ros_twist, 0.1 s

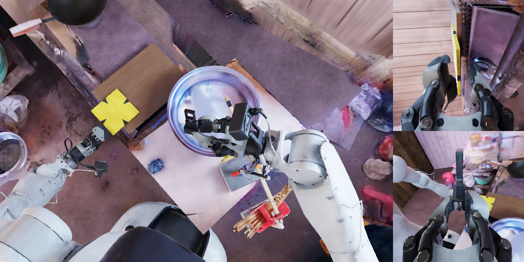R 377 82 491, -27 96 -7, 94 24 -25, 20. L 288 432 8, 95 -29 -13, -12 3 -99, 27. Camera 236 -1 1176, 19 12 -97, 51 -86 0

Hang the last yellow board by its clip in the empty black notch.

right_twist: {linear: {x: 0.000, y: 0.004, z: -0.003}, angular: {x: 0.00, y: 0.00, z: 0.00}}
right_gripper: {position: 0.000}
left_twist: {linear: {x: 0.000, y: 0.000, z: 0.000}, angular: {x: 0.00, y: 0.00, z: 0.00}}
left_gripper: {position: 0.025}
